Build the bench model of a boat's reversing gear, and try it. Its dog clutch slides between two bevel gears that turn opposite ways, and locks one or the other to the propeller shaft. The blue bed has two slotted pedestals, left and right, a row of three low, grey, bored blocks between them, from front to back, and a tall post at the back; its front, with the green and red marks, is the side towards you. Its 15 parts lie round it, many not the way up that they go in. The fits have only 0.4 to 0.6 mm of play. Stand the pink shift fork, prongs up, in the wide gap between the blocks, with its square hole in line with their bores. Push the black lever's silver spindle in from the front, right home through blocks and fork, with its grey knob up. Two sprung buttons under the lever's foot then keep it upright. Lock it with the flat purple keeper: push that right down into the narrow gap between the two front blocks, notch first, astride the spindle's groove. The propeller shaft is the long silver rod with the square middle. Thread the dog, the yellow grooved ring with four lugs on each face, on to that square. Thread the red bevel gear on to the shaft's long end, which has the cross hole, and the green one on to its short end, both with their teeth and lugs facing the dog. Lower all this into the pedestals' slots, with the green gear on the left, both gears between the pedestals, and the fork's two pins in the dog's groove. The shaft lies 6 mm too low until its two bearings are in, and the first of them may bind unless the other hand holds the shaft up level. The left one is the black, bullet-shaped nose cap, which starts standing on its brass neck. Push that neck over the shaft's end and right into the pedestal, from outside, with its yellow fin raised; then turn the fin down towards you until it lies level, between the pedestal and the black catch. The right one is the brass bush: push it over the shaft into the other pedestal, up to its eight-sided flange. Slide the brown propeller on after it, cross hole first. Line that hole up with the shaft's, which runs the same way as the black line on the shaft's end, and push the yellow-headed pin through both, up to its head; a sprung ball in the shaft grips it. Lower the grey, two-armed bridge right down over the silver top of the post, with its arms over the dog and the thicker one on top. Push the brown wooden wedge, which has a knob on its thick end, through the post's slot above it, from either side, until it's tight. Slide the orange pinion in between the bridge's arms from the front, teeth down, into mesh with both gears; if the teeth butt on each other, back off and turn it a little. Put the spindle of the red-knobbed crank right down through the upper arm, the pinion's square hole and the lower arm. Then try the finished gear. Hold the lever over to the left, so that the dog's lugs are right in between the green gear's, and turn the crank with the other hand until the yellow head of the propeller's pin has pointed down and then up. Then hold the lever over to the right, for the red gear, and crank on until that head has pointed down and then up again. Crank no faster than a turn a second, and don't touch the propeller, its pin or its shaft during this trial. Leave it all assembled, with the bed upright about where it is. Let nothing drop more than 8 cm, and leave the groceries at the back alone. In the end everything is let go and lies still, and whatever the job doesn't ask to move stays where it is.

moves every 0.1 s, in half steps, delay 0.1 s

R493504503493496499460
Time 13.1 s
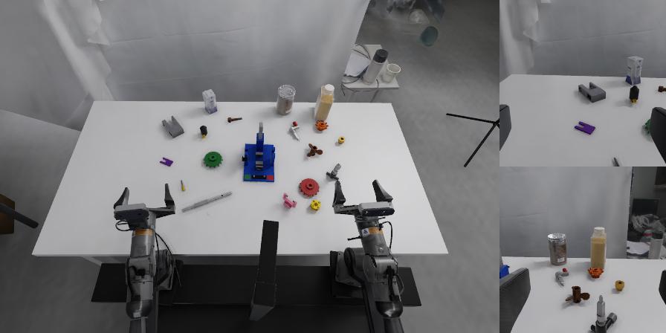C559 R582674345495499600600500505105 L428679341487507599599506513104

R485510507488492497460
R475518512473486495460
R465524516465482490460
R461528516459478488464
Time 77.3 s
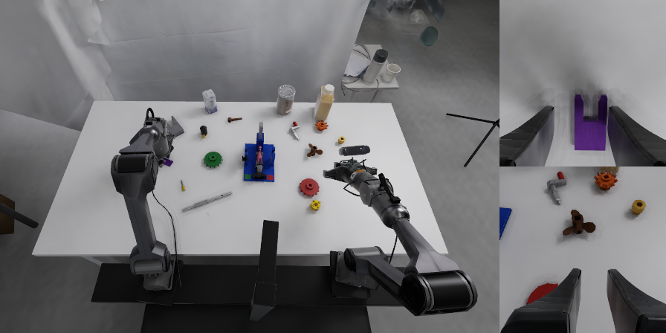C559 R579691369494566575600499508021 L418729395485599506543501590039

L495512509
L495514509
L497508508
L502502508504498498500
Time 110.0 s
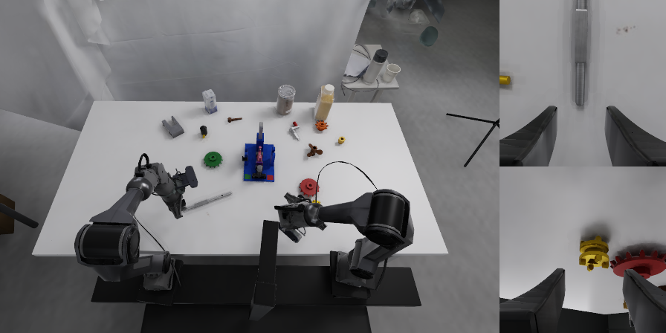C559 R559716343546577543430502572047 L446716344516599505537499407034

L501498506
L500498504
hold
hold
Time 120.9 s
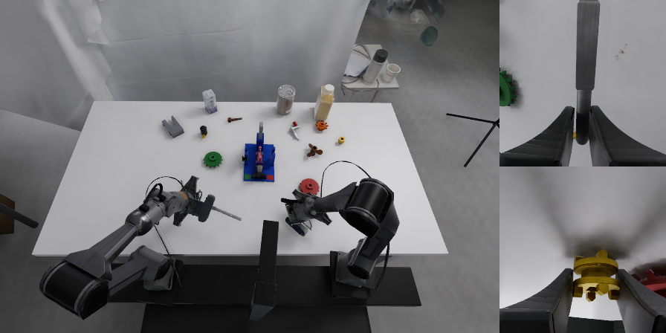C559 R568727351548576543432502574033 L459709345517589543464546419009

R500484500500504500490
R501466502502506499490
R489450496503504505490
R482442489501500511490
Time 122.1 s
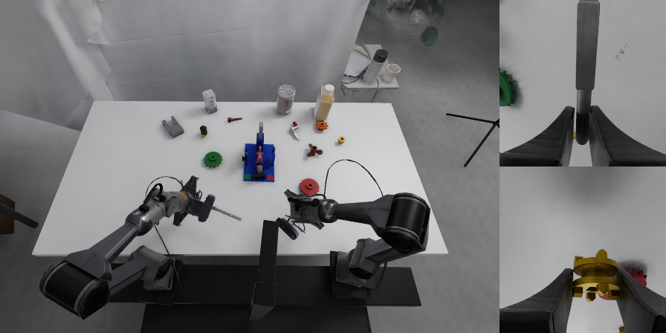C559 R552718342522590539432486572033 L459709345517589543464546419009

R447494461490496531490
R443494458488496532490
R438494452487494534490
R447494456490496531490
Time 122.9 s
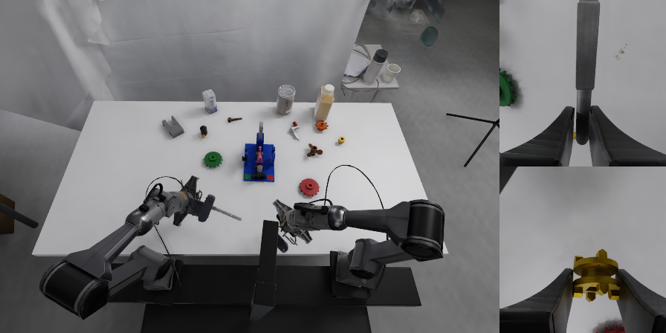C559 R535718329491596527435474572033 L459709345517589543464546419009

R443492443483496534490
R451490452486498531490
R446486450485500534490
R440484446484500536490
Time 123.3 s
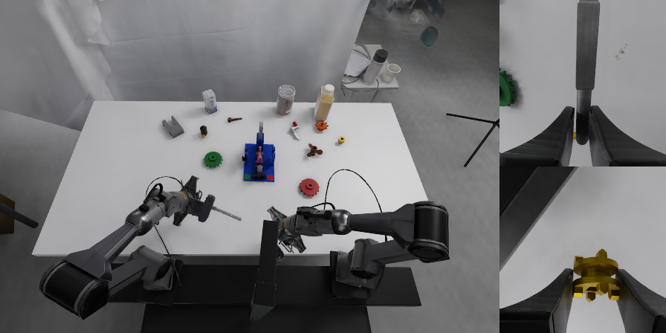C559 R526717320474595518438470573033 L459709345517589543464546419009

R451486456487500530490
R449482455485504535490
R442480452484506541490
R434476453483512545490
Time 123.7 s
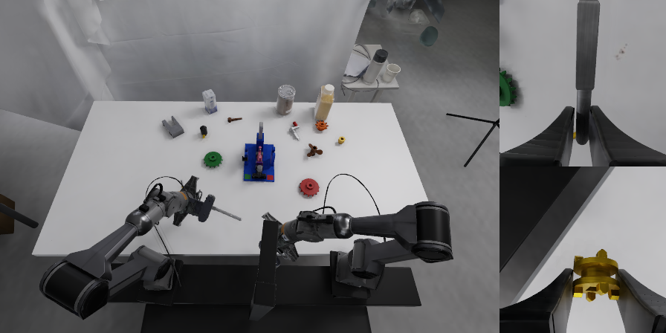C559 R519716313461591511443467575033 L459709345517589543464546419009

R431472459484516547490
R435472475486522546490
R443474487488528545490
R454482506493534538490
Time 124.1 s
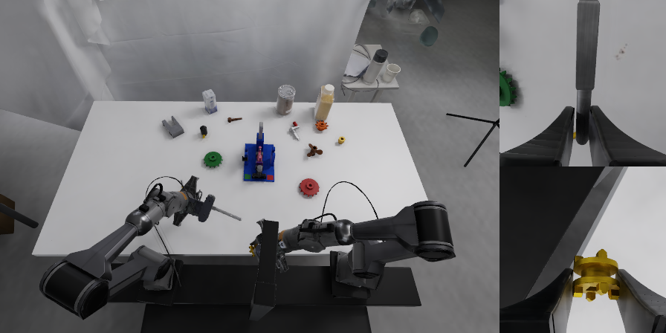C559 R507713306438578508460460583033 L459709345517589543464546419009

R461486520498538534490
R474492539506542528490
R487496552511546524490
R500500562515546517490
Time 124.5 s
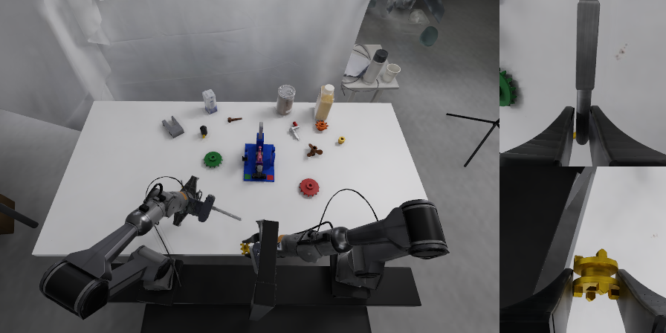C559 R501712308429568519481456588033 L459709345517589543464546419009

R508500565517546514490
R514498564522546510490
R520498561523544507490
R517496547518532505490
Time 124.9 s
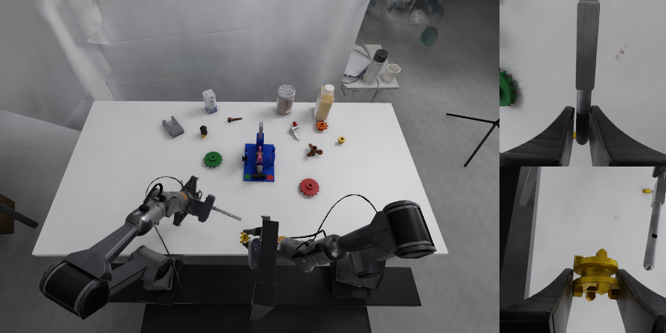C559 R502712317432560542505447585033 L459709345517589543464546419009

R517492541519528502490
R514490535519528502490
R513490534521526502490
R511488533519526502490
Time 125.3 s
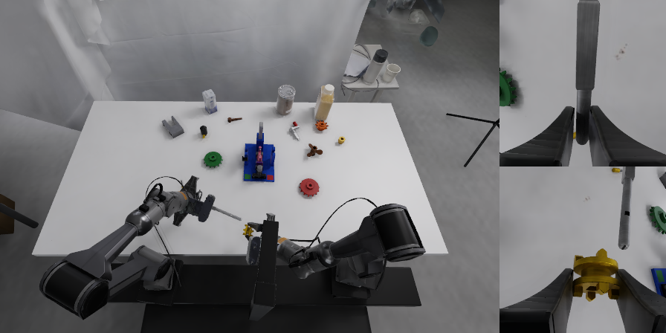C559 R505713323441555559519438576033 L459709345517589543464546419009

R504486529519524502490
R503486525516520501490
R497486523512514503490
R493488519508510503490
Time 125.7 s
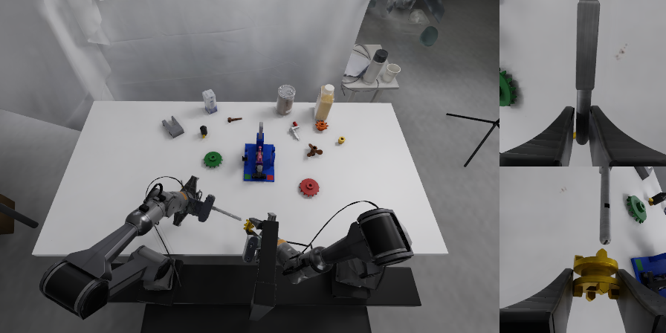C559 R505712326448550569526432569033 L459709345517589543464546419009

R491490515505506502490
R494492511503504503490
R501492511503504503490
R502492510502504504490
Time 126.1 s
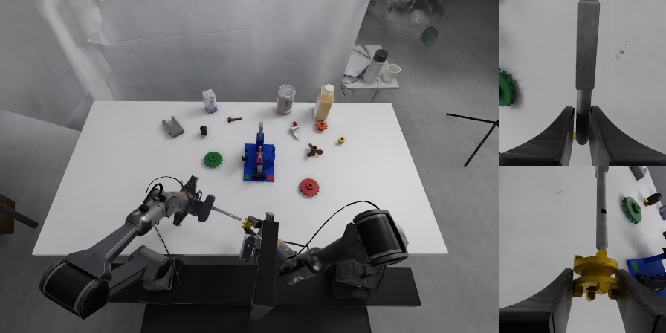C559 R504712327448549570526431568033 L459709345517589543464546419009

R502492508
R502492508
R501492506
R500494504
R499496503
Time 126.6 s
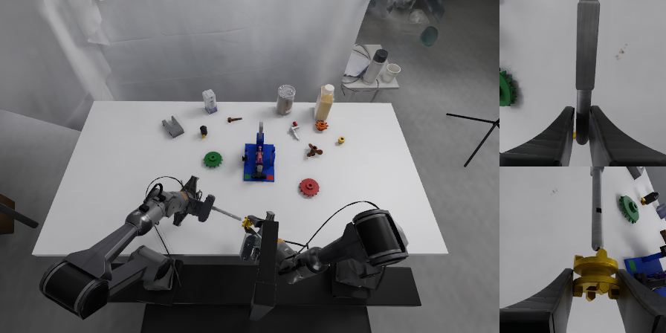C559 R504711328449548571528431567033 L459709345517589543464546419009

hold
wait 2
R496500502
R495500503
R489500505
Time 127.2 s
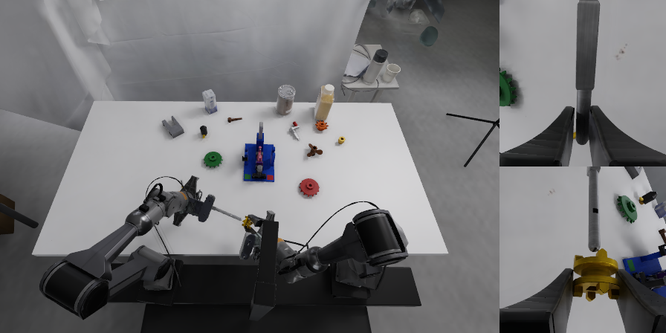C559 R504711328449548571529431567033 L459709345517589543464546419009

R486502504500500500490
R486504504
R490506502
R494506501
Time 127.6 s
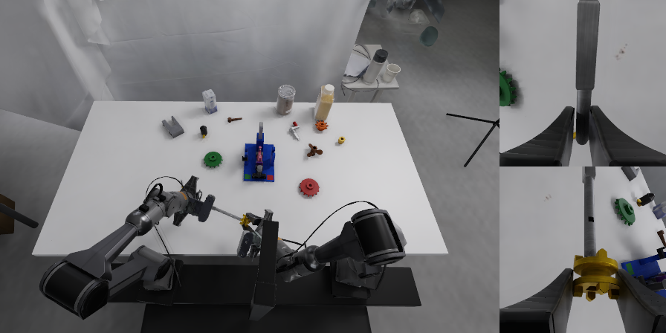C559 R502710329449547572530432566033 L459709345517589543464546419009

R497506497
R498506496
R498508496
R498508496
R498506496
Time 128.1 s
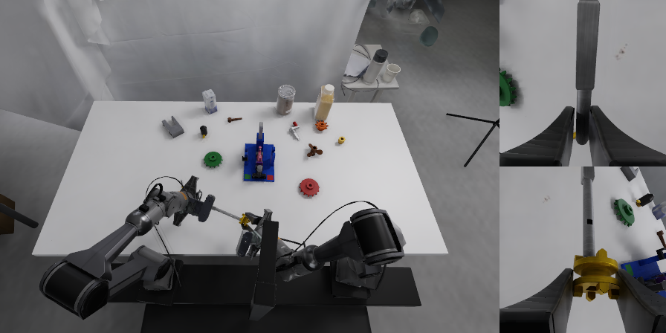C559 R502710330449547572530431566033 L459709345517589543464546419009

R498504496
hold
hold
hold
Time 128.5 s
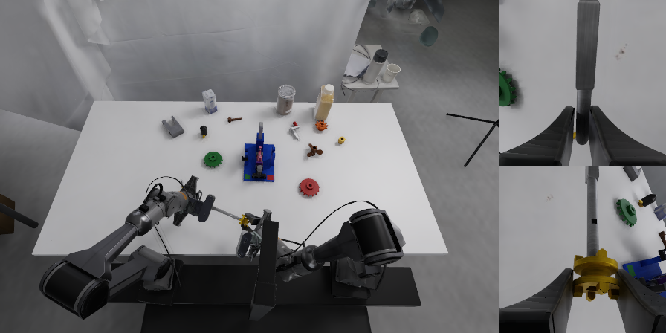C559 R501711329449548572529431566033 L459709345517589543464546419009

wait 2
R498500501
R496502502499502503490
R493502503
R489500505500502500490
R485498507
R484498509
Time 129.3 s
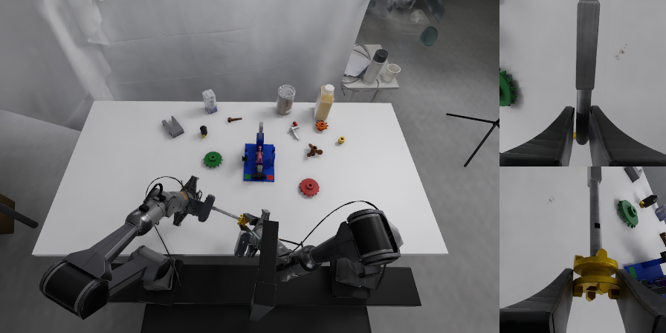C559 R499711330449547572529431566033 L459709345517589543464546419009

R489500509
R489500509
R488500508
R488500508
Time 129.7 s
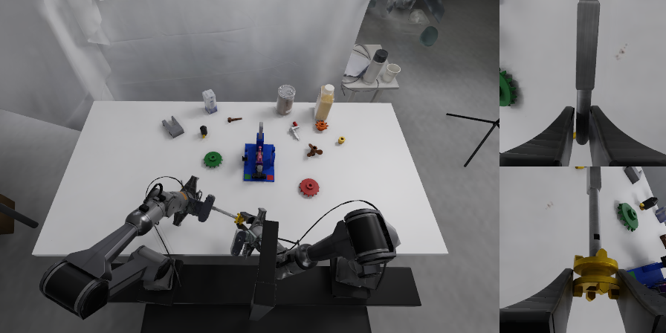C559 R497711331449548572529431566033 L459709345517589543464546419009

R488500508
R486500509
R488500508
R485498507
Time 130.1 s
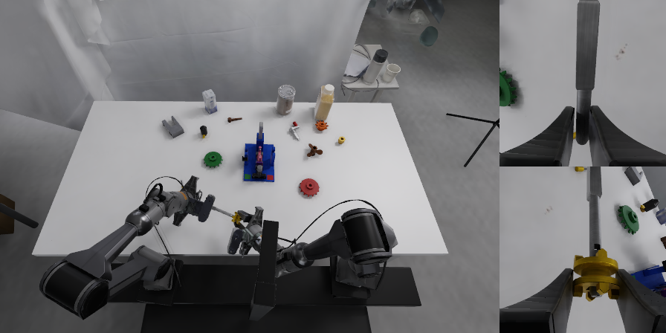C559 R495711332449548572529431566033 L459709345517589543464546419009

R485498507
R488500508
R488500508
R486500509
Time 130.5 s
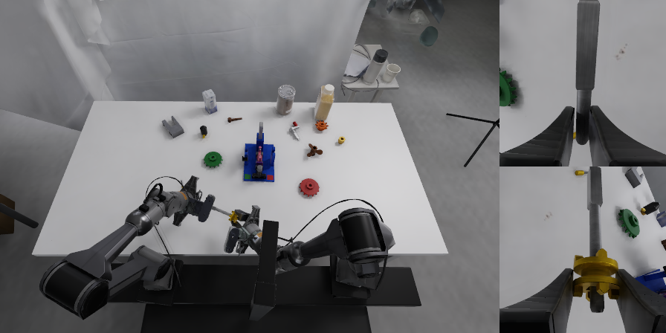C559 R493711333449548572529431566033 L459709345517589543464546419009

R488498508
R486498509
R486498509
R488500508
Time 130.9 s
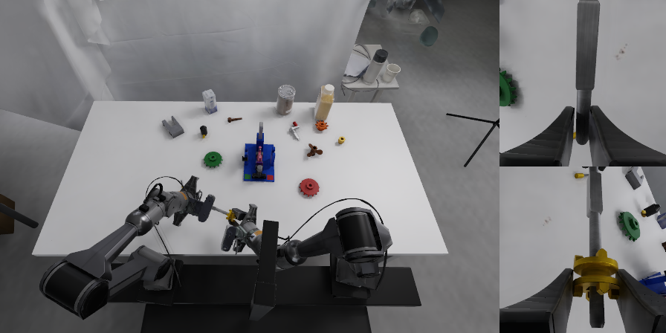C559 R491711334449548572529431566033 L459709345517589543464546419009

R487498506
R485498507
R486498509
R486500509
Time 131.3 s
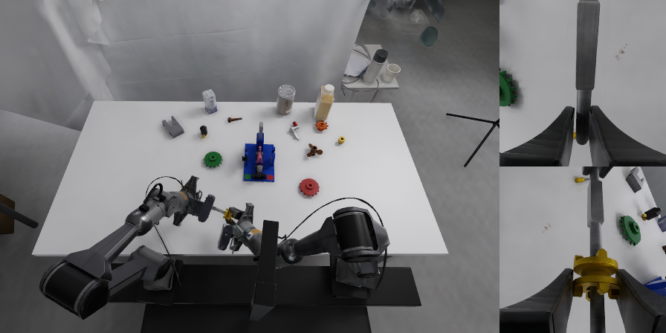C559 R488711335449548572529431566033 L459709345517589543464546419009

R486500509
R488500508
R488498508
R488498508
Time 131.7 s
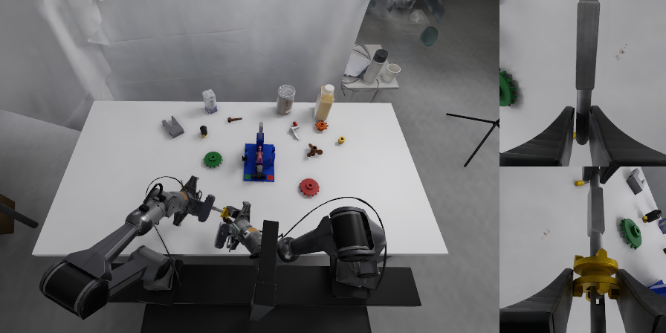C559 R486711336449548572529431566033 L459709345517589543464546419009

R488498508
R489500509
R489500509
R491500509
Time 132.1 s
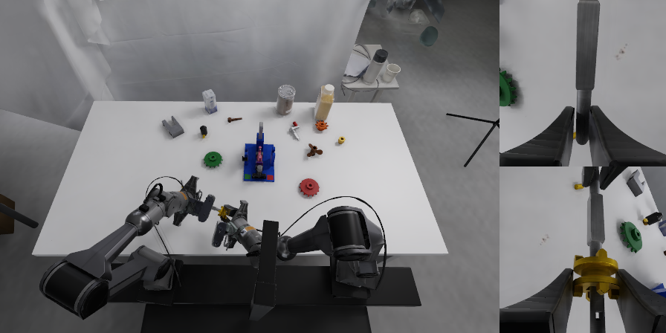C559 R484711337449548572529431566033 L459709345517589543464546419009

R488500508498502501490
R486500509
R490500507
R494500507
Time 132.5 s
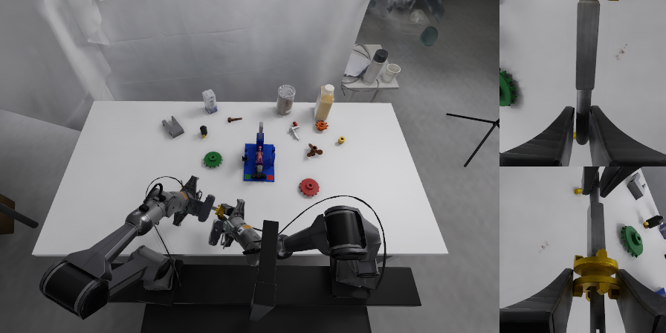C559 R481711338449548572529431566033 L459709345517589543464546419009

R498500505
R497498503500500500490
hold
hold
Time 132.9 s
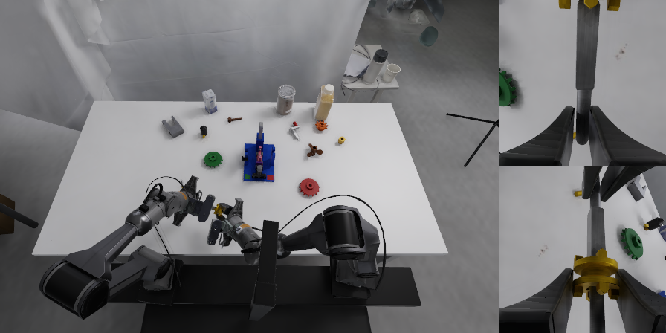C559 R481711338449548572529431566033 L459709345517589543464546419009

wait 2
R498496501499502503509
R496492502498500505500
R495496503497500503500
R491500504
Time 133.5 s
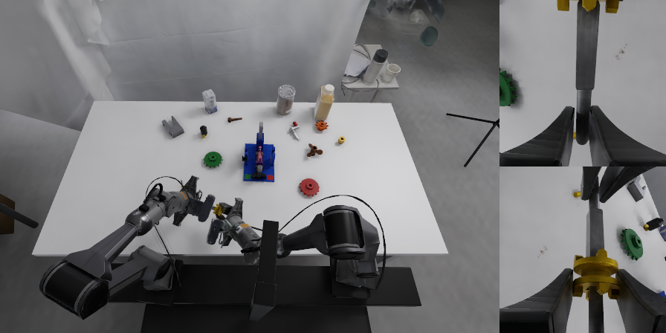C559 R480711339449548571529431567034 L459709345517589543464546419009

R487500506498502501500
R492500506
R497500503
hold
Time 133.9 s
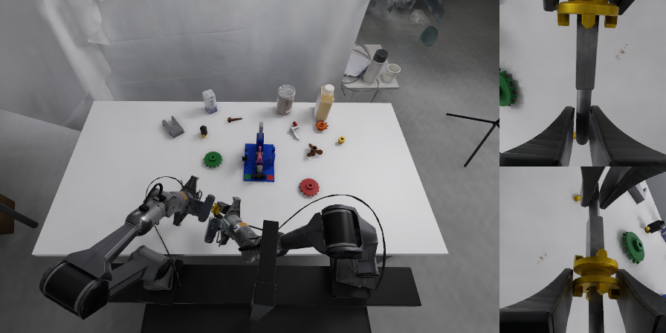C559 R478711339449548571529432567034 L459709345517589543464546419009

hold
hold
R499504503
R499504503
hold
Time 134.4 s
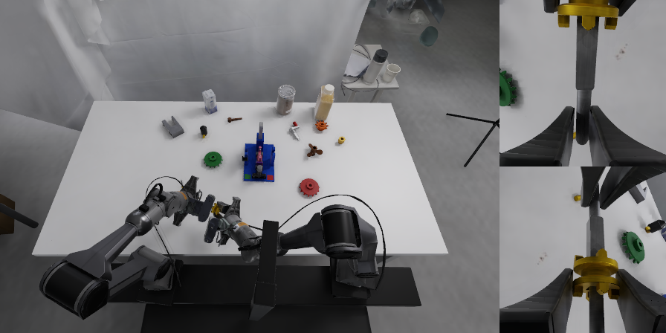C559 R478711339449548571529432567034 L459709345517589543464546419009

hold
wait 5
R507496497500500500490
R512490492501500502490
R516492491
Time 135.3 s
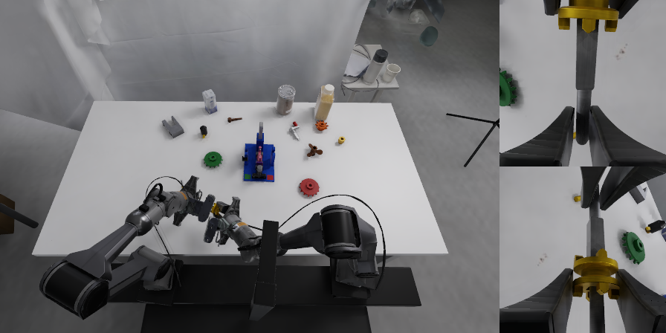C559 R478711339449548571530432567033 L459709345517589543464546419009

R521492488
R517492490
R513496494
R507500497500500500490
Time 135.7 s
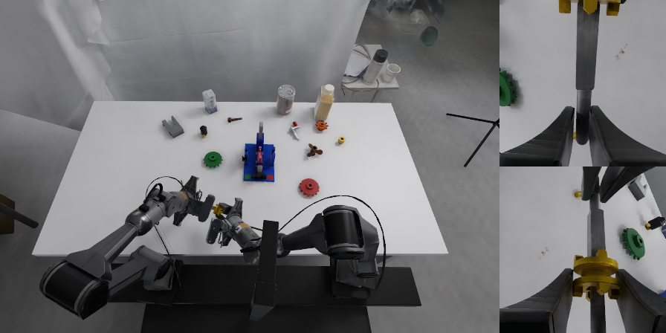C559 R480711338449548571530432567033 L459709345517589543464546419009

R505498497
R505496497
R505498497
R505498497
R505498497
R505498497
R505498497
R504498498
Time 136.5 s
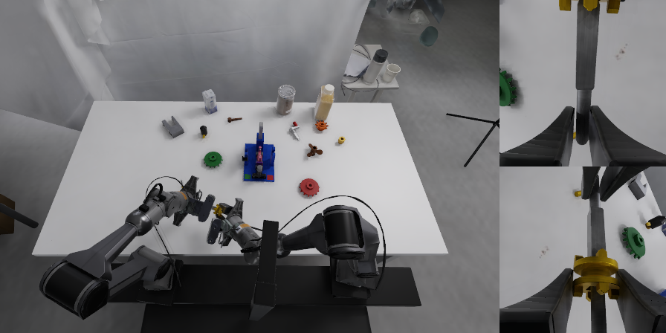C559 R480711338449548571530433567033 L459709345517589543464546419009

R502498499
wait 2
R501498502498500501490
R502500504494500501490
R501500502488500503490
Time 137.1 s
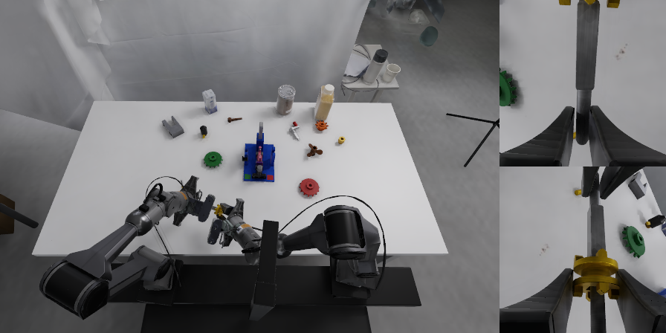C559 R481711338449549571530433568033 L459709345517589543464546419009

R498498501486498504490
R496498502487498506490
R494498501489500505490
R494498501494500505490
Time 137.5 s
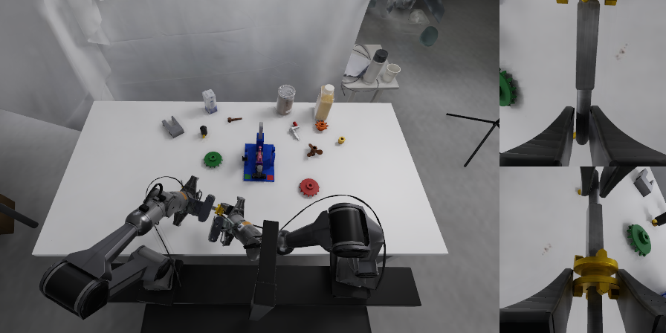C559 R481711338448552568530437571033 L459709345517589543464546419009

R494498501
R494498501
R494498501
R494496501
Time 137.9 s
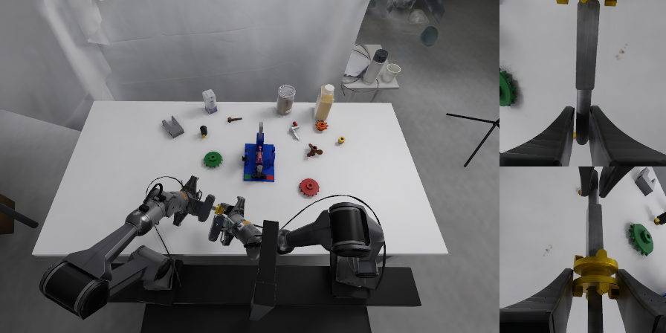C559 R481711338448552567531438572033 L459709345517589543464546419009

R494496501
R496498500
R496498500
R496496500
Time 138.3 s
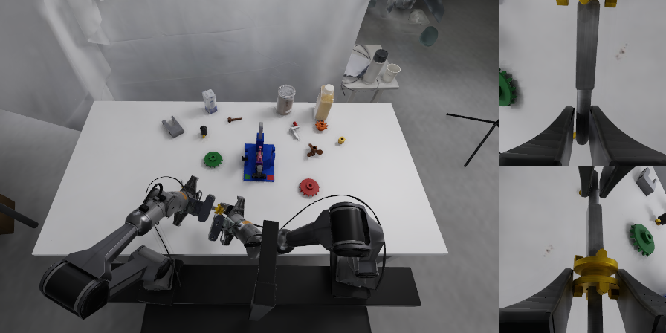C559 R481711338447552567531439573033 L459709345517589543464546419009

R497498499
R497498499
hold
R497498497
R496500495502498499490
R493500499
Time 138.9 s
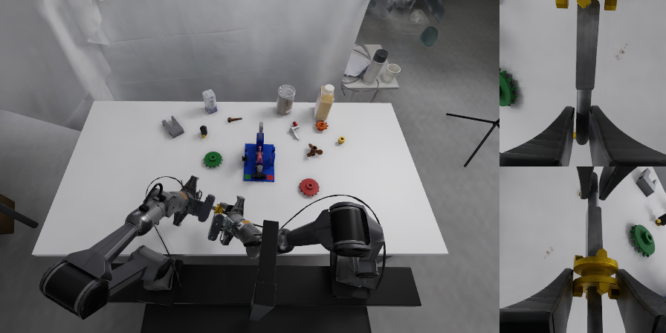C559 R481711338447552567532439573033 L459709345517589543464546419009

R491502504
R488502503
R488502503
R490502502
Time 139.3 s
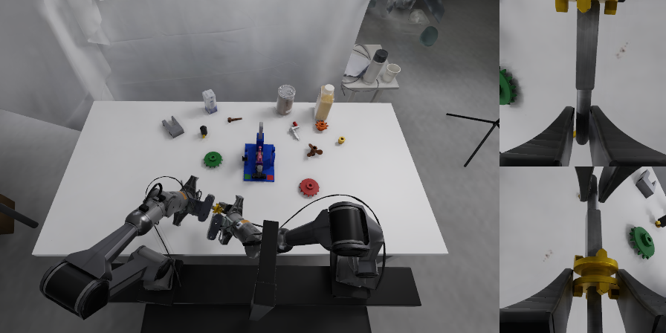C559 R480711339447552567531439573033 L459709345517589543465546419009

R492502502
R500500500
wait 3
R498502501500500500490
R497506503
R494504496
R491504491
R490504493
R490504493
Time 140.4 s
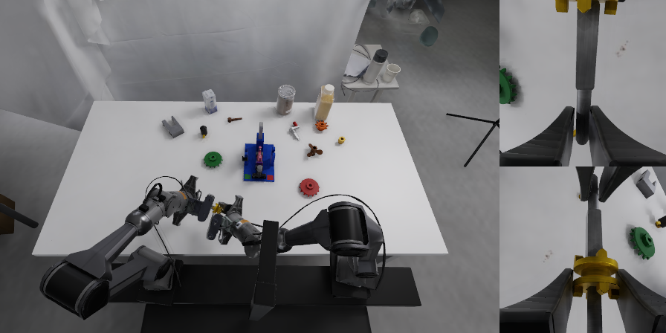C559 R480711339447552567532439573033 L459709345517589543464546419009

R491502495
R492502497
R492504502
R493504508
